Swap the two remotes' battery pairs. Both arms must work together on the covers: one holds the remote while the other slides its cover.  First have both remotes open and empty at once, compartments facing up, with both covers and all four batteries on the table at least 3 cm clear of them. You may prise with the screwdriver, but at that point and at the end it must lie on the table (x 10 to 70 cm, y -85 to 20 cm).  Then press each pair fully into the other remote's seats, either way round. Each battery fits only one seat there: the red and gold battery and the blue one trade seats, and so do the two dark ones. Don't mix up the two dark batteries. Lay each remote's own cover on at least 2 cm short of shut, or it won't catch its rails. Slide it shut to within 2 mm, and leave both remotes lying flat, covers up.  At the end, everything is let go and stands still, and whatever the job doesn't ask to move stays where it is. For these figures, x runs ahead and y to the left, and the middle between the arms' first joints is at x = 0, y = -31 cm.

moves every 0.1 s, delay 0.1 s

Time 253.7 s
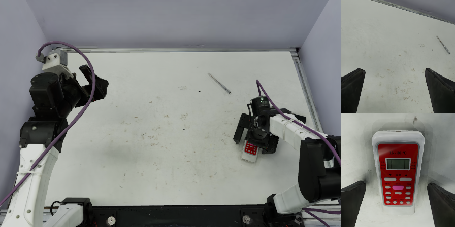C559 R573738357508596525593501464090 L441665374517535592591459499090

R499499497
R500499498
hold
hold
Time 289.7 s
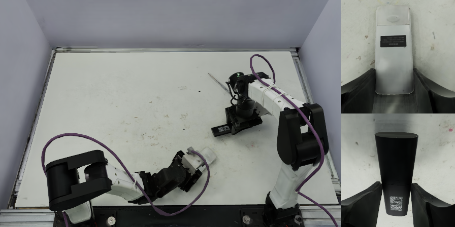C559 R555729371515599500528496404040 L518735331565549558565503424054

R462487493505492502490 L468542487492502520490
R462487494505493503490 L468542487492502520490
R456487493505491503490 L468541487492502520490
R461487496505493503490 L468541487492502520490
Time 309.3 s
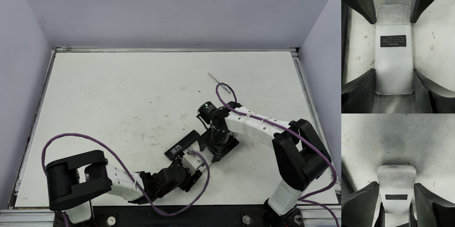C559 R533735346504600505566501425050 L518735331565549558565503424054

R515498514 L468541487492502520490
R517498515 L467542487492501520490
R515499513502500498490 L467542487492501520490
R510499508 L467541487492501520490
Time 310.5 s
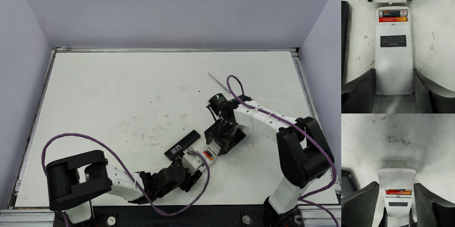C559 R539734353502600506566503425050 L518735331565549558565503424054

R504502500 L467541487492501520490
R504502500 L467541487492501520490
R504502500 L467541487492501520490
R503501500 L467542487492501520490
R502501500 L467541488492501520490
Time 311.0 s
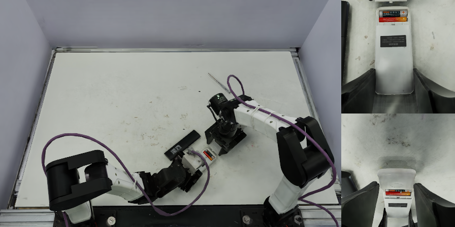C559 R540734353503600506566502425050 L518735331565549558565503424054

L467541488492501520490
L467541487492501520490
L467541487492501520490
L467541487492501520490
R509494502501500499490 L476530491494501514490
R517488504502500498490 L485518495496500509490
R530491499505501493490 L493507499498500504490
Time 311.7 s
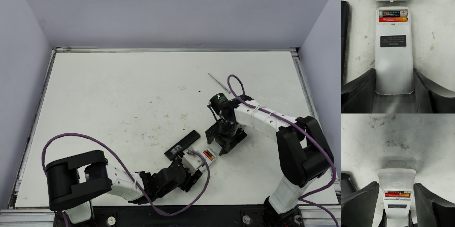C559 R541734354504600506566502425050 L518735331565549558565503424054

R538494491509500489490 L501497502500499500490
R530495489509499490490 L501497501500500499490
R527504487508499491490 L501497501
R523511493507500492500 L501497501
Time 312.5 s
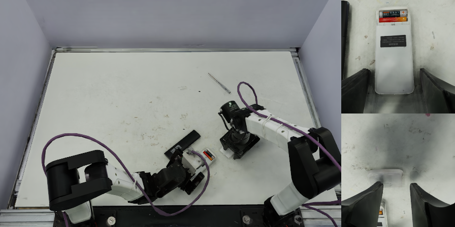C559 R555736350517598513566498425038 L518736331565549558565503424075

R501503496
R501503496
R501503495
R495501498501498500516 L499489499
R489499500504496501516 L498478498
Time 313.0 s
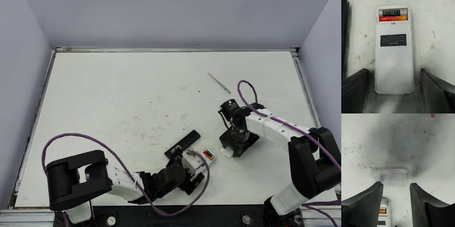C559 R554735351517598514566499425042 L518736331565549558565503424076

R487501501505495501520 L497469496
R486503502505495501509 L497460496
R491503501504496500507 L498459496
R495503499503498500500 L498460497
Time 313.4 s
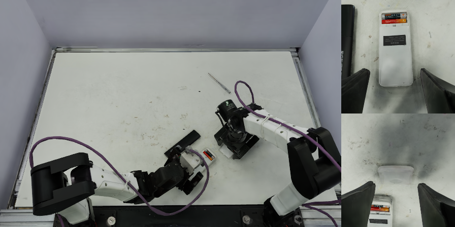C559 R551735352515597517569503427062 L516728329566549558565503424076

R498503497 L501470499
R499503496 L501479500
R499502496 L493491513501499499494
R499501497 L485497525501499497494
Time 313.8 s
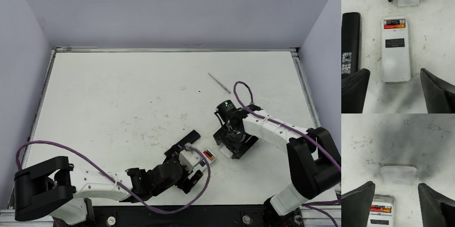C559 R551736352515597518569503428062 L515724329565550557564504423075

R499500497 L481497533502499495495
R499499499 L477499537502500494493
R499498501 L484495531503502492494
R499497501 L490491526504504491500
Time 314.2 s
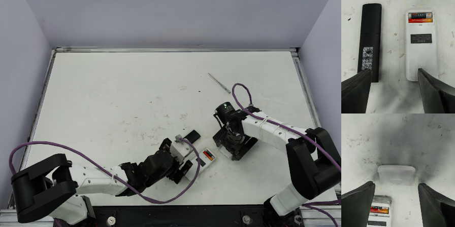C559 R551737351515597518570502428062 L507727338562550560568504426067

R499498501 L495490521504504492500
L498490516504504493500
L500495512503504494500
L500500508502504495500
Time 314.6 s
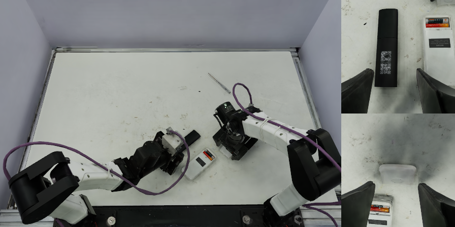C559 R551736351515597519570503429062 L503727345565546560567502426065

L499503507501503497500
L500502507502502497500
L500500508502501496500
L500501508502501496500
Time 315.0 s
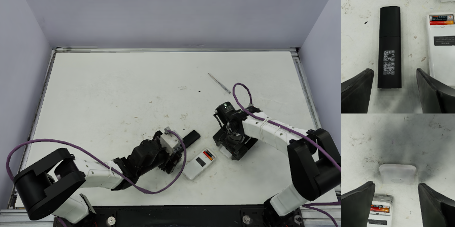C559 R551736351515597519570503429062 L502730346567545559566502425065

L499501508502501496500
L500497507502501496500
L501494505502501496500
L502492504502501497500
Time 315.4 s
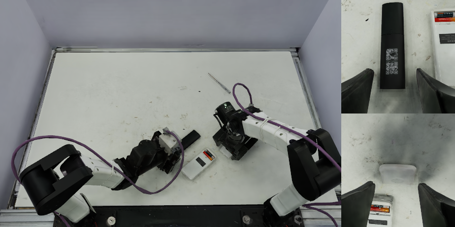C559 R551736351515597519570503428062 L502732347567544559565502424065

L502493504502501497500
L501494504
L501494504
L501496503
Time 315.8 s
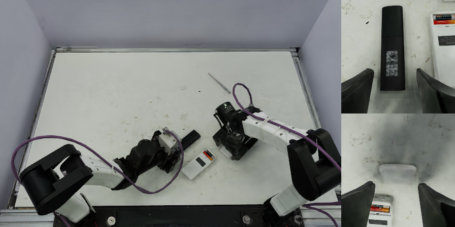C559 R551736351515597519570503428062 L502731348568543559565501424065

L501497502
L501499500
hold
hold
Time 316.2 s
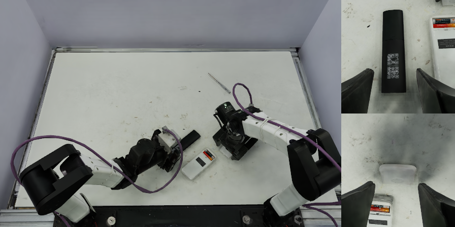C559 R551736351515597519570503428062 L502730348569541559565501424065

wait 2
R500501502
R499502503499500499500
R499502503
R499502503
R499500504
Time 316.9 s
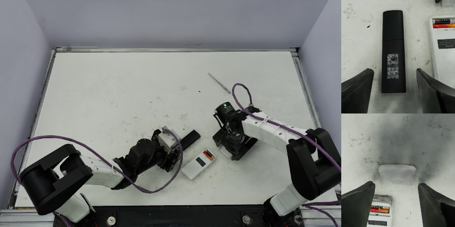C559 R551737351515597518570503428062 L502730348569541559565501424065

R499499504
R499499504
R499499503
hold
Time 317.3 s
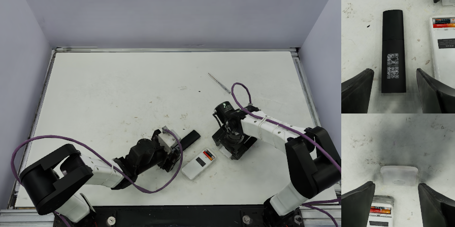C559 R550737352516597519570503428062 L502730348569541559565501424065

hold
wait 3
R501503498499500500500
R501506497497500499500
R502509496496500498500
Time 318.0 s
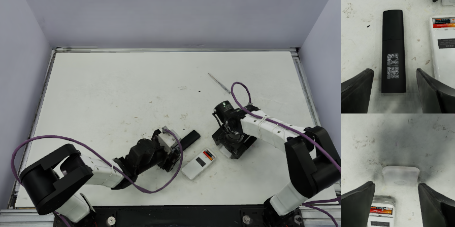C559 R550737352516597519570502428062 L502730348569542559565501424065

R502508496496500499500
R501504498
hold
hold
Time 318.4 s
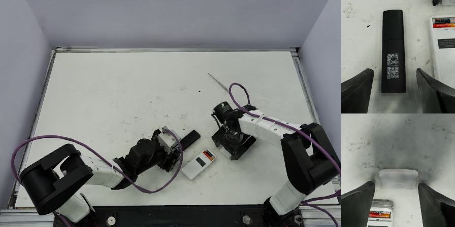C559 R550738352517597516570500428062 L502730348569542559565501424065

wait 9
R500501498
hold
hold
hold
hold
hold
hold
hold
hold
R500501499500500500475
R500501499500500500475
R500501499500500499482
R501501500500500499489
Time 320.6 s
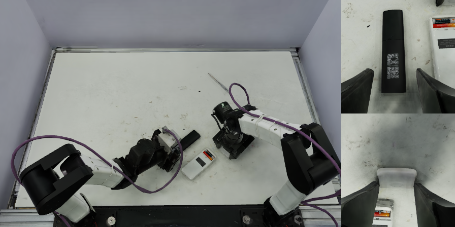C559 R550738351516597515570500428050 L502730348569542559565501424065

R501500500501500499489
R502500500501500499489
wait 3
R502500500
R502501499
R502500499
R502501499
R503501499
R507499499501502499490
R510497498502503499490
R512496498502503499490
R514495499502504499490
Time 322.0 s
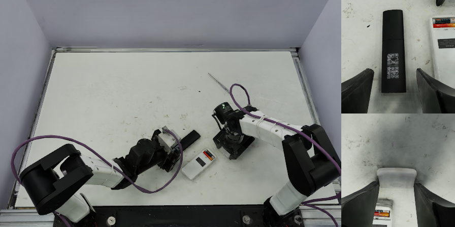C559 R550738351516597516570501428050 L502730348569542559565501424065

R514494501503504499490
R513493502503504499490
R512491502504503499490
R509491504504502499490
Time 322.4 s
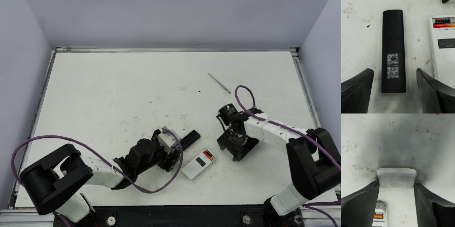C559 R554738350517597516567501426050 L502730348569542559565501424065

R506491505504502499490
R504492506503501500490
R503493505
R503493505
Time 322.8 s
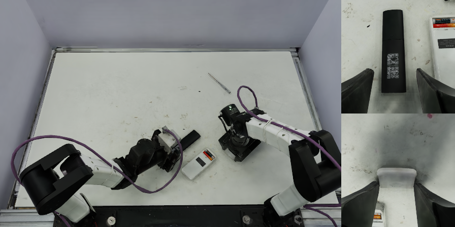C559 R555738350517597517566501425050 L502730348569542559565501424065

R502493505
R502493505
R501494504
R500496504
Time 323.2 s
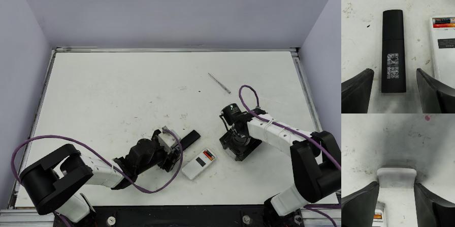C559 R556737350517597518566502425050 L502730348569542559565501424065

R499497503
R499498503
R499498504
R498498504
R498498503
hold
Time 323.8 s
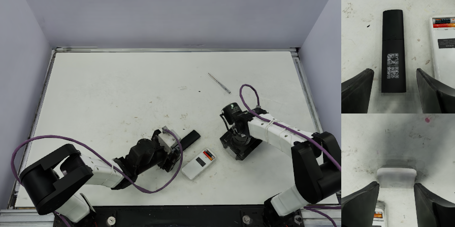C559 R556736351517597519566503425050 L502730348569542559565501424065

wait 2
R500503499499500499490
R501506498498500499490
R501509496497500498490
R501510496496500498490
R501509496496500498490
R501508497497500499490
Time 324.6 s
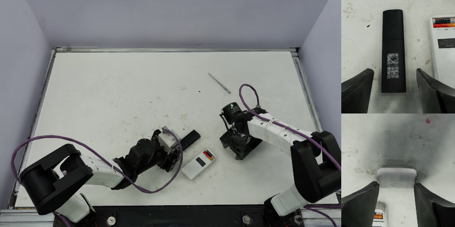C559 R556737350518597517566501425050 L502730348569542559565501424065

R500505498
R500505498
R500505498498500499514
R500504498498500499513
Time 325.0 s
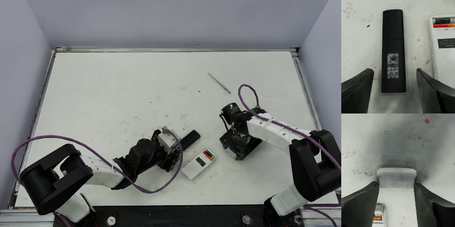C559 R556738350519597517566500425050 L502730348569542559565501424065

R500503498499500499511
hold
hold
hold
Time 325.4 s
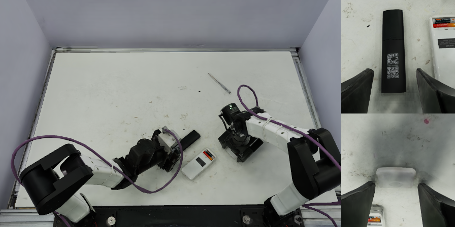C559 R556738350519597515566499425062 L502730348569542559565501424065

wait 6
R500494500 L500505503
R501487500 L500510505499500501500
R501480500 L499514505499500502500
R499474501 L499510504499500501500
R484476506500500503500 L501503504
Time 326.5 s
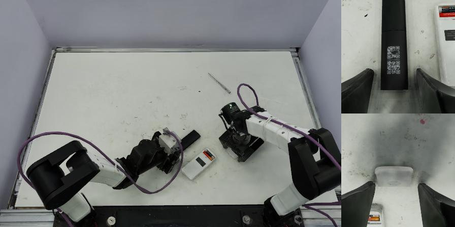C559 R557736350521597515566497425062 L501736348566548558565501424065

R470482509498500505500 L502501504501500499500
R462489511497500505500 L501503503
R457497509494501506494 L500503502
R455499507492502507494 L500503501
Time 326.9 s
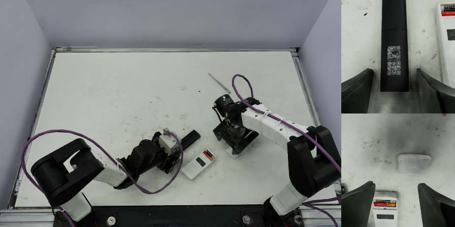C559 R548731355519597517567499426061 L501736348567546558565501424065

R456497506492503508495 L499503501
R453496507493502508500 L499503501
R453496506492502508500 L499503501
R455496505492502508500 L498503501
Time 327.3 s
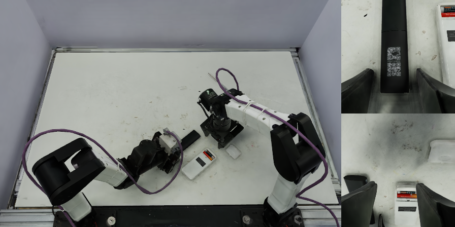C559 R536730360516598513567499426056 L502736348567546558565501424065

R454497505491502508494 L498503500499500501460
R454497504491502508494 L498503500499500501460
R455496503491502508500 L498503500499500502467
R465507499492502507500 L498503501499500502481
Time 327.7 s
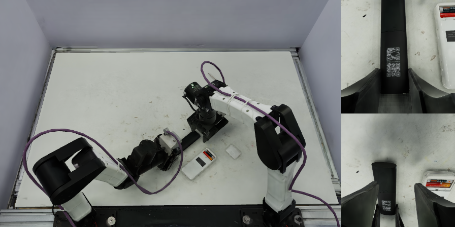C559 R522730366511599510567500425051 L502736348568545558565501424040

R476517494492502505500 L498503501499500502481
R487516491493502504500 L498503501499500502481
R489510493494501504500 L498503500
R490503494496501505500 L493513495496500505490
